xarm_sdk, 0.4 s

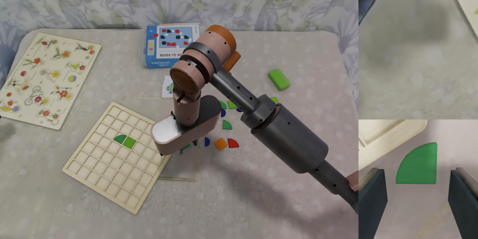R 425 -74 21, 0 0 -100, 53 -85 0, 37. L 445 419 91, -1 1 -100, 67 -74 -1, 78. Camera 234 -78 582, 42 4 -91, 3 -100 -3
right.set_servo_cartesian([425.4, -74.2, 20.8, -179.9, -0.3, 32.3])
right.set_gripper_position(405)
left.set_servo_cartesian([445.4, 419.4, 91.3, -179.3, 0.2, 42.2])
left.set_gripper_position(850)

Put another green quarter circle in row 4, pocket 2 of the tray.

right.set_servo_cartesian([425.0, -73.6, 12.4, -179.9, -0.2, 32.7])
right.set_gripper_position(214)
left.set_servo_cartesian([445.4, 419.4, 91.3, -179.2, 0.2, 42.2])
